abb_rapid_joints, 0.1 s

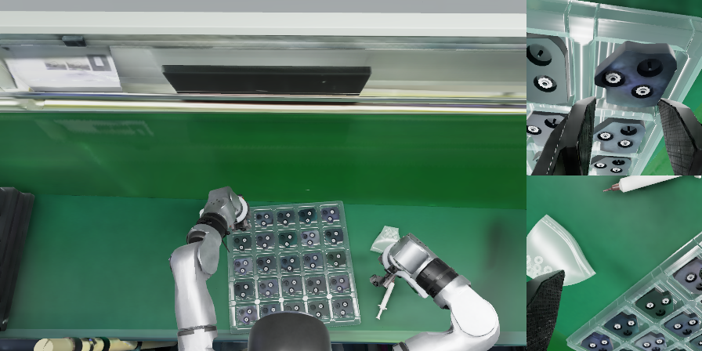R joints -101 -83 96 -16 -105 -70 -25, 228 -231 88, 0 0 -100, -75 67 0, 82. L joints -102 30 -136 42 99 -14 47, 354 100 18, 4 -23 -97, 98 20 -1, 39. Camera 56 31 1057, 37 2 -93, 2 -100 -1
T_ROB_R: MoveAbsJ [-100.5,-83.1,96.4,-15.9,-104.6,-70.5,-25.4], vmax, fine, tool0;
T_ROB_R: g_MoveTo 81.7;
T_ROB_L: MoveAbsJ [-102.2,29.6,-136.4,42.4,99.0,-13.9,47.3], vmax, fine, tool0;
T_ROB_L: g_MoveTo 38.6;

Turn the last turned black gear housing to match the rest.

T_ROB_R: g_MoveTo 82.0;
T_ROB_L: MoveAbsJ [-102.1,29.3,-136.5,42.9,99.0,-13.8,47.6], vmax, fine, tool0;
T_ROB_L: g_MoveTo 26.0;
